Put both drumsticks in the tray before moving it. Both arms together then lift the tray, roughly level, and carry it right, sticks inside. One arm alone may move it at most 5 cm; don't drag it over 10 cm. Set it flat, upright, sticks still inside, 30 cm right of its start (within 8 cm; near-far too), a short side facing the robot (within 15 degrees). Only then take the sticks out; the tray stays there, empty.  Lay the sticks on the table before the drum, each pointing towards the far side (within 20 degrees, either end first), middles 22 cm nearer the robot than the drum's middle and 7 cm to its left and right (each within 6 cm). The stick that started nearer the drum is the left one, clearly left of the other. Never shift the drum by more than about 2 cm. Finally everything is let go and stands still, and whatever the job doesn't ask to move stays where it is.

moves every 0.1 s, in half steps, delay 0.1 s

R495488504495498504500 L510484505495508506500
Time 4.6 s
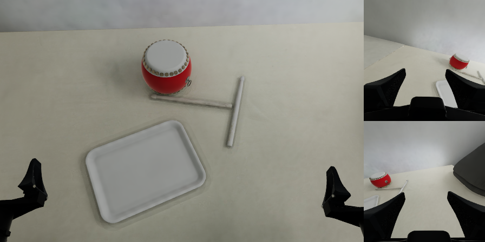C562 R583627294510529595599506488100 L421627297489525596597482516100

R490478507488496508500 L520466513491516511500
R484458515481496512495 L532446524487526520495
R478446523475494514495 L538436530485530525495
R473442535472492517492 L545436539481534528491
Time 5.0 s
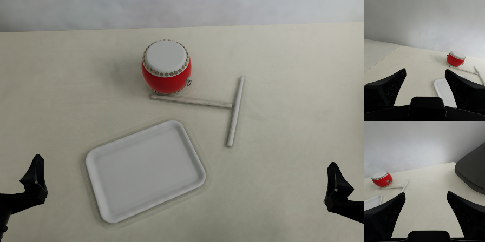C562 R582623296507536593599510489097 L424622299496530595599489508097

R469444543470492517494 L548440544482534530494
R467448551468492518491 L552446549482534530492
R465454558468492518494 L554450555484534532494
R465462565470492517492 L556458556486534529491
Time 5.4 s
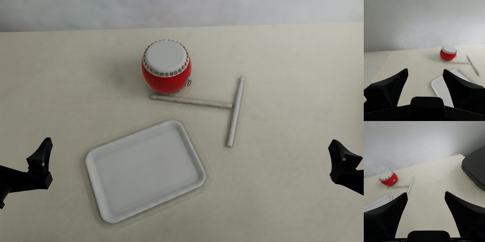C562 R577613303500551586598516491086 L432612307509540591599504488086

R463468567470492517494 L557464558488534529494
R471480550479494513500 L544476543492526521500
R471486550478494511494 L548482542491526519494
R467490558476494511494 L555484546489526520494
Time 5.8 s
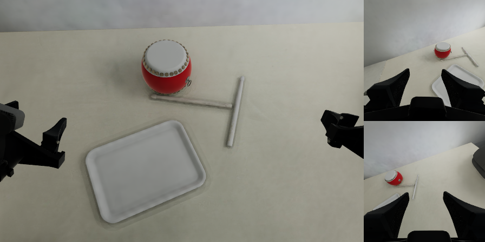C562 R573608313492563577597524491079 L441607316517547586594518471078

R472492552478494511500 L550486542491522517500
R468496555478494511494 L555490544492524517494
R466504560476494511495 L560494549493526519495
R468502555479494508500 L555496544493524519500
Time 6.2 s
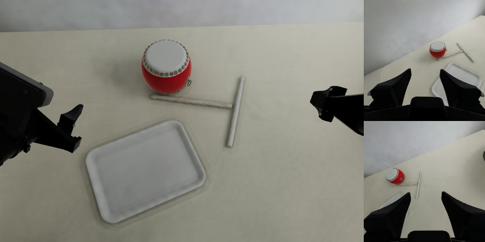C562 R568608323486573567596528489071 L449605323523554581587526458071

R468508555480496510494 L559498545492524517494
R467514558480496510494 L565506545491526519494
R468516553480496510500 L565504543494524516500
R467520551479496508494 L567510543494526516494
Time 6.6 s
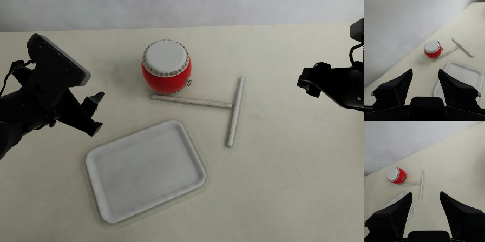C562 R564610333482579559594531488065 L459607332528561574576533444064

R467524551479494508494 L569516542494526516494
R469526549479494508500 L569518542493526519500
R468530547480496510494 L572522539493524519494
R467534545481494508494 L572526539495524518495
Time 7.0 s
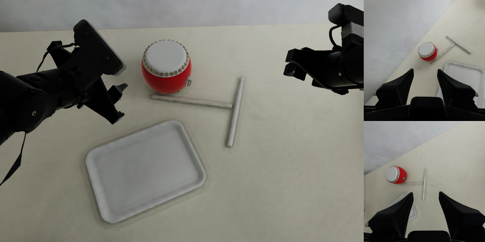C562 R560615342477584549593533486058 L470610339532566568564538433058

R467536543481494508500 L571530537495526518500
R468540541481494508494 L571536535495526518494
R470542538481496508494 L572538533495526518494
R469542536481496508500 L574540530494526516500
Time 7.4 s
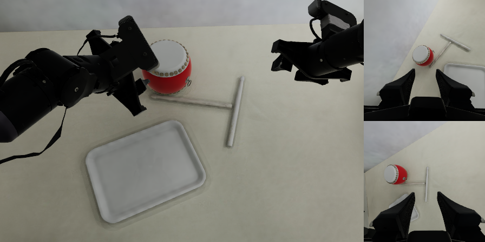C562 R556622350473588540592535485050 L482616346533572561549542424050

R468546534481496508494 L571544529496524516494
R470548532481496508495 L571548527496524516494
R469550530481496508500 L570550525496524516500
R471552527483496507494 L567554522496524516494
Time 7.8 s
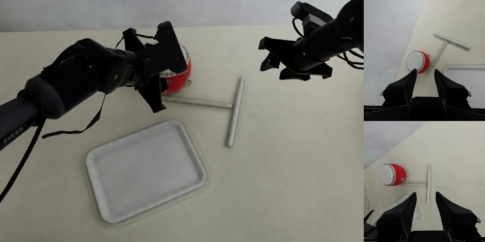C562 R552630356470590530591537482044 L493624351534576555534544417044

R472552525483496507494 L564558521496524516495
R473552522483496507500 L563558517496522514500
R474554518483494507500 L561562515496522514500
R473556516483494507500 L558564514496522514500
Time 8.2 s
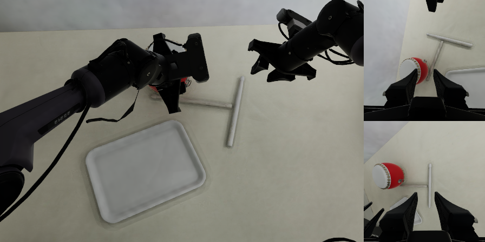C562 R548640361466592522590538480039 L503635355534580549519545413039

R473556514483494507500 L558564512496522514500
R474558512483494507500 L553568509494522514500
R476556509485494506500 L550568508495520512500
R479552506485494506500 L543564506495518512500
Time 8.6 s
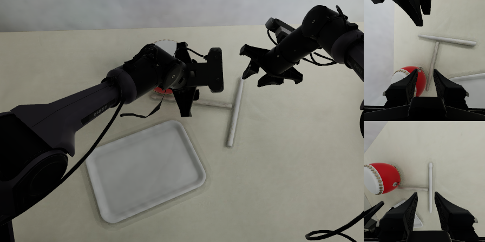C562 R546651364463592514589539477039 L512647358533584543504544410039

R482538503489494505500 L532548503496514507500
R484528501493494504500 L526538503496512507500
R485522500495496504500 L521532502497510505500
R485520500495496504500 L519528501497508505500
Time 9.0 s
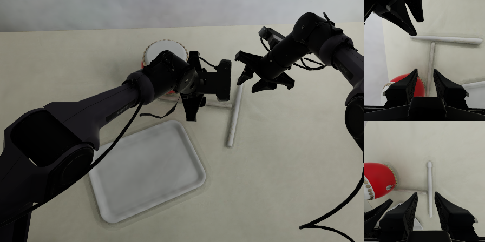C562 R544658365462592508589539475039 L516656359531587539494542410039

R487518500495496504500 L516526497497508503500
R489514499495496504500 L516520497499506502500
R489510497497496503500 L514516498499506502500
R489508497497494503500 L514512498
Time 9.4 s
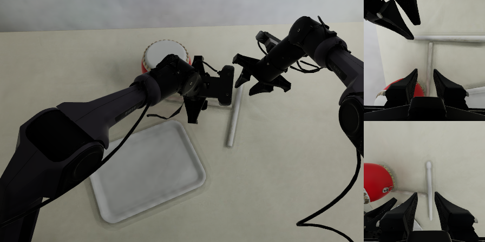C562 R543662366461592506588539474039 L518661359530588537490541409039

R489508497497494503500 L513512500499504502500
R489508497497494503500 L512512499
R491506497497496503500 L510510499499504502500
R491500497 L508504498
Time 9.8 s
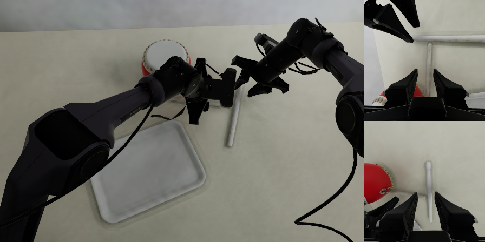C562 R543664366460592504588540474039 L519664360530588536488541409039

R493496496 L507498496
R493494496 L505496496
R493494496 L505496496
R493494496 L505496496
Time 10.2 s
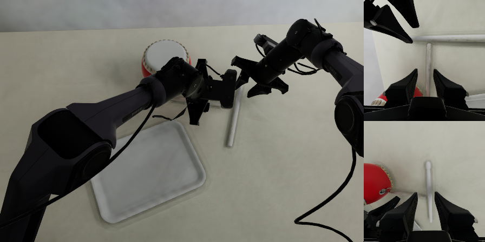C562 R542665366460591504588540474039 L519665360530589535487541410039

R493496498 L505496496
R495498497 L503498497
hold
hold
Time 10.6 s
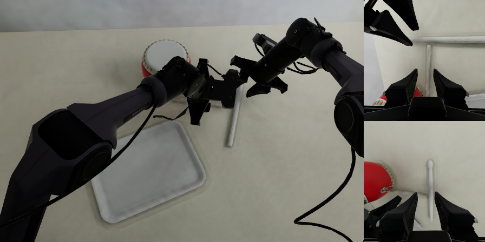C562 R542664366459591503588540475039 L520664359530589535486540410039

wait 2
R500506500499496498500 L501506504
R499510498 L500510508
R498514499500492500500 L501514510
R500512500500492500500 L499512511
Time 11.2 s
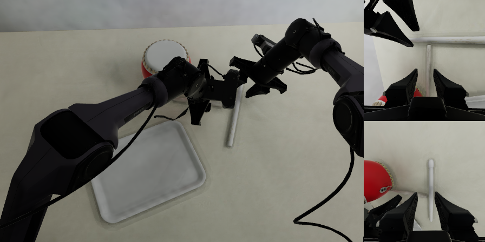C562 R541665365459591502588540476039 L520665360530589535486540410039

R501514502 L498512509
R501514502 L496514507
R501516502 L495516506
R501518504 L498516507
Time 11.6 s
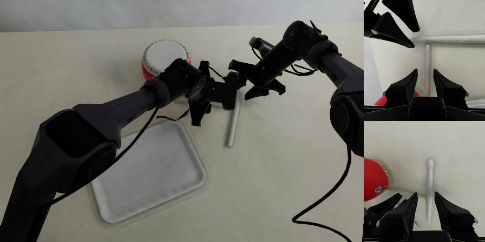C562 R541667365459591500589540479039 L521667360529589534485540409039

R501514504 L498512507
R501516504 L495516506
R501518504 L495518506
R501520504 L495518506
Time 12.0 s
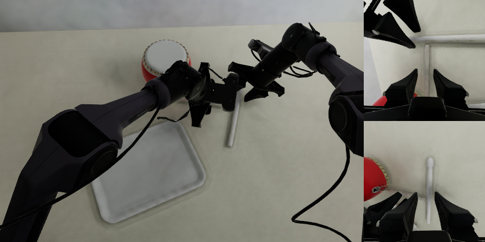C562 R541669364458591499589541480039 L521669360530589534485540410039

R501522504 L495520506
R501524504 L495520506
R503524503 L495520506
R503524503 L495520506
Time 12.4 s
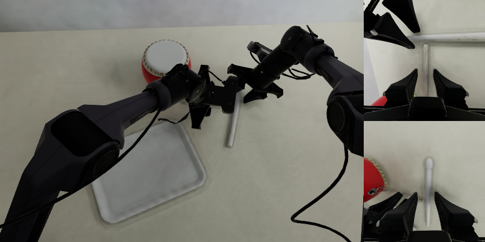C562 R541671365458591499589541480039 L521671360530589535485540410039

R502524501 L493524506
R502528501 L493528504
R504534501 L492532500
R500500500500500500500 L500500500500500500500
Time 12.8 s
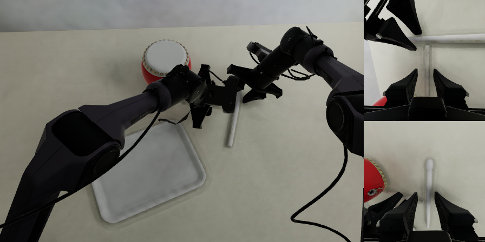C562 R540671365458591500589542480039 L522671361531588536486542410039

R500500500 L500500500
L496504501
R501504502 L496504501
R502522499 L494526495
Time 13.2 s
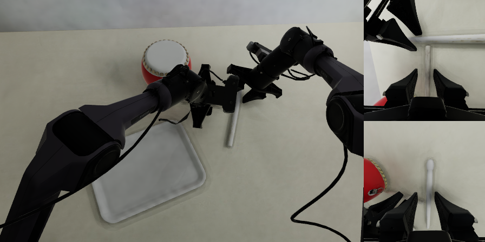C562 R540671365457590500589542480039 L522671361531588536486542410039

R505540494 L490546493
R505538494 L490544493
R504538493 L489542491
R504534493498502499462 L486542489495500504461
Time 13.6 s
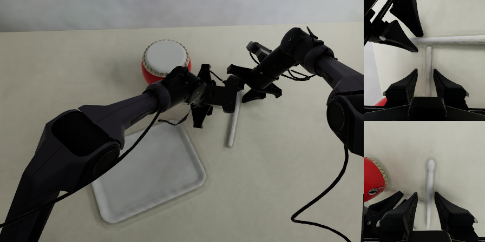C562 R540671365457590501588543482039 L523671362533586538487544411039

R506534492497502497462 L486540487495500506461
R504528493497502497477 L486534489495500504477
R504524493498502499489 L487530491495498504488
R503502495498502499489 L490506488495500506488
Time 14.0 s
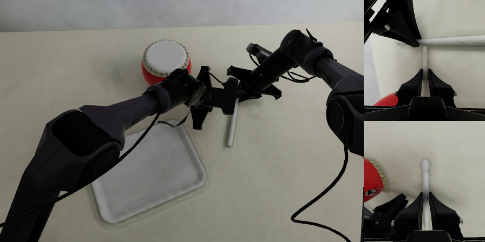C562 R540673365457590501588543481012 L523673361533586538487544411012

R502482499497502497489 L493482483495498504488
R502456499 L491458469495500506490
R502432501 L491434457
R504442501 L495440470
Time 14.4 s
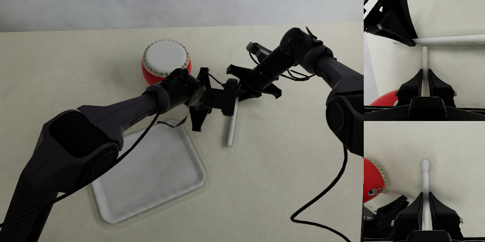C562 R540670365457590500588542480012 L521671358531588535486541410012

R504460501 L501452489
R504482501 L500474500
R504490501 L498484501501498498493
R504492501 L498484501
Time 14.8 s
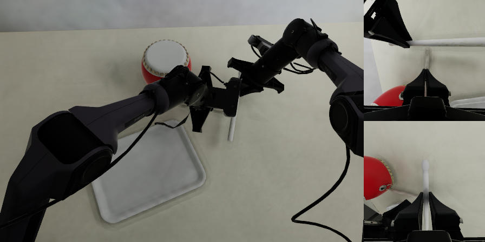C562 R540665365457590500588542480012 L522666355531588535485541410000

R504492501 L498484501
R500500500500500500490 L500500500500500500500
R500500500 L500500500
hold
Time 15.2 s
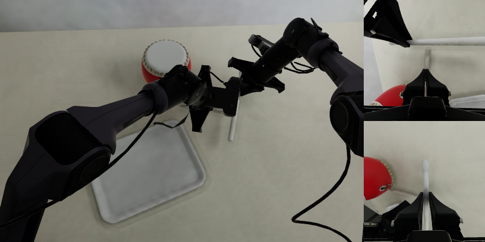C562 R540665365458591500589542480012 L521665355531588535485541410000

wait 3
R510500499501502504490 L503502503493502498525
R522500498502504506490 L506502505489504497525
R529500493502506508490 L506504507480506495528
R535500498503508510490 L504506507477504494513
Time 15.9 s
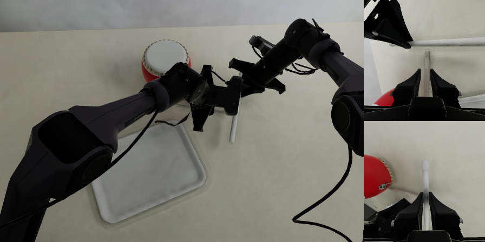C562 R541665364456590499588543480012 L523665355532589531484538409026

R532498503505510509490 L502508506477504494506
R524498505504508507490 L501506502482504497500
R520498505506508505490 L502506501484504496500
R520500505506506505490 L503506503484504496500
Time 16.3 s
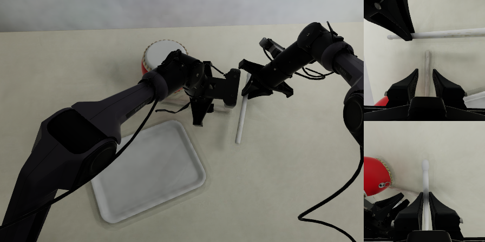C562 R545665363453588501586546477012 L523666356535591521483528406035

R520500505506506505490 L505504503482504495500
R523500506504506505490 L504506501482504495500
R516500506503506503490 L502504501484504494500
R510500505502504501490 L501504504484504496500
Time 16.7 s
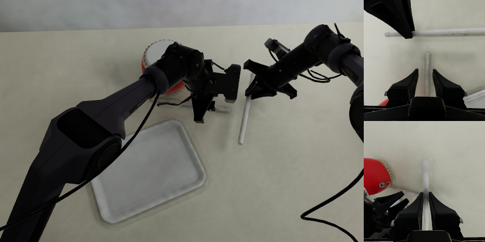C562 R548665363451587502584548476012 L524666357537592513482521404035

R506500505 L501504502489502497500
R506500505 L500504500493502498500
R506500505
R506500505
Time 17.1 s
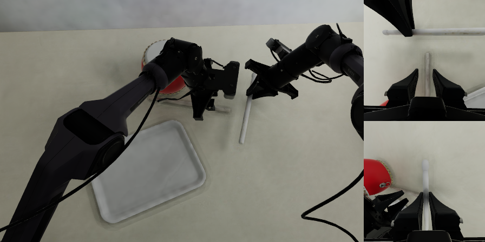C562 R548665363450587502584549476012 L524666357538592508482516403035

R506500505
R503500503
hold
hold
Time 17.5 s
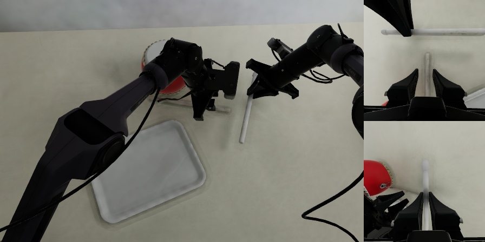C562 R549665363450587504584549476012 L524667357538592507481515403035

hold
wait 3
L498514499
L498530499500504500500
L498540501
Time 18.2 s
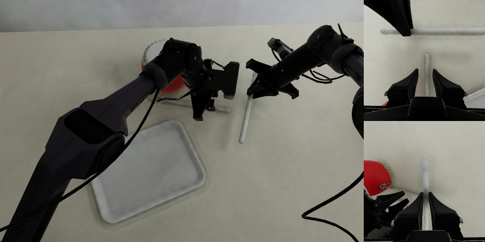C562 R549665363450587504584549476012 L524667357539592506481515403035

L499540502
L499530502
L501524504
L501520504
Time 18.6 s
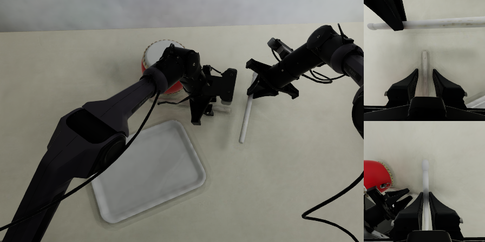C562 R549665363450587504584549476012 L524673357539592505479514403035

L501516504
L498522501
L495528497
L494532495
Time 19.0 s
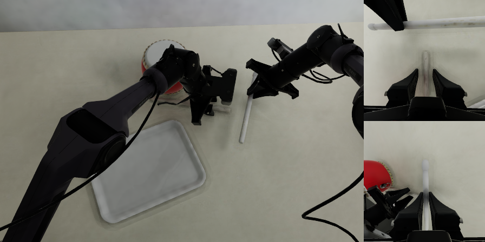C562 R549665363450587504584549476012 L524673357540592506479515403035

L494534495
L493534496
L493534496
L493534496
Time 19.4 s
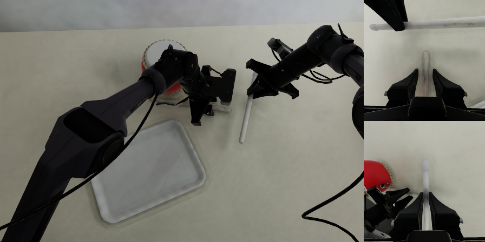C562 R549665363450587504584549476012 L524673357541591507480516403035

L493534496
L493534496
L493534496
L493534496
L493534496
L493534496
L493534496
L493534496499500504465
L493534496499500504465
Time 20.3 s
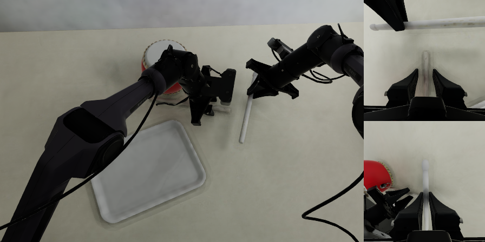C562 R549665363450587504584549476012 L524673357541591507480516403028

L493532496499500504479
L493528498499500504488
L493528496497500505488
L493526496497500505488
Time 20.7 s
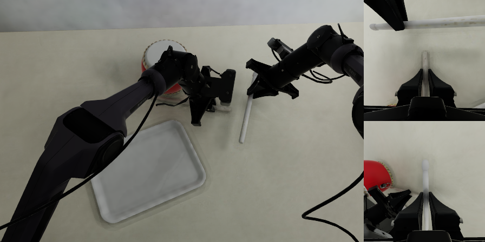C562 R549665363450587504584549476012 L524673357541591508480517403012

L493526496
L493528496
L493504490
L495482485
L492458471
L490434459
L496438466
L505446482
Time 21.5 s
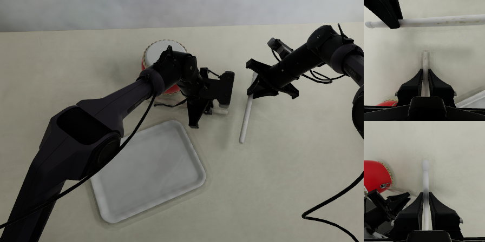C562 R549665363450587504584549476012 L522671354538592506480515403012

L506462492
L505472494
L505474496
L506472498
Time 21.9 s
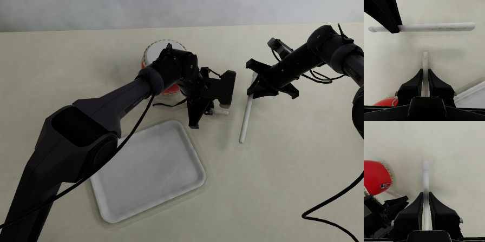C562 R549665363450587504584549476012 L522669352538592505479514403012

L506474498
L504482499
L504488501
L502494501
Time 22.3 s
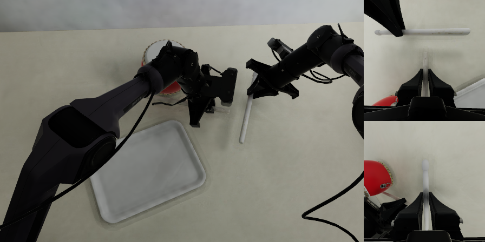C562 R549665363450587504584549476012 L523666352539592506480515403012

hold
hold
hold
L481500487498490499490
L465500473496480499490
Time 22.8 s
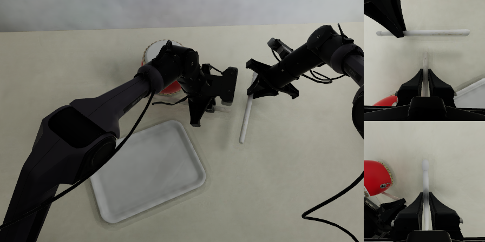C562 R549665363450587504584549476012 L522665352539592506480515403012

L444502460491470498490
L438504460491464497490
L447504468493468496490
L443506469494466495490
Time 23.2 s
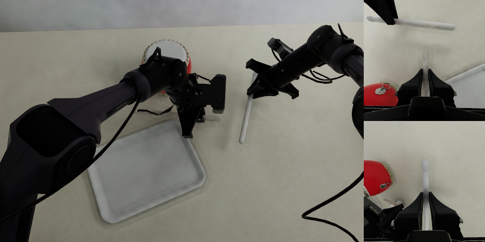C562 R549665363450587504584549476012 L514665343537593506492510401012

L438506466493462496490
L445506470495466497490
L443506469493464498490
L437506464493462496490
